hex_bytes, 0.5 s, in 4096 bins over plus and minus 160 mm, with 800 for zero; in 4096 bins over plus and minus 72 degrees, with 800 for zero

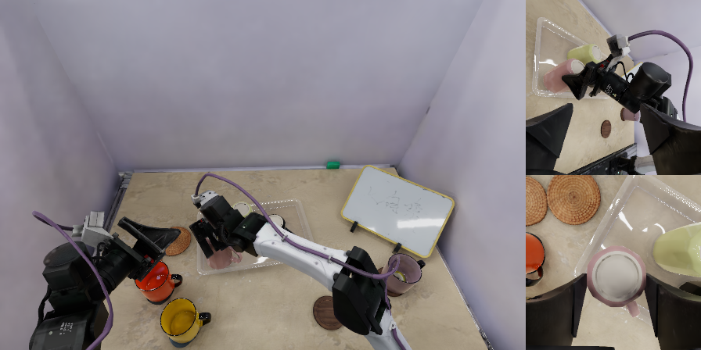R -130 725 429, -47 71 53, 76 2 65, 72. L -212 554 317, 34 28 90, 54 -84 6, 87. Camera 837, 1 73 69, 100 -1 0

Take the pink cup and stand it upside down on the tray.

7FA7EF8058018027F5A6D7FB7FB8028037FE803002
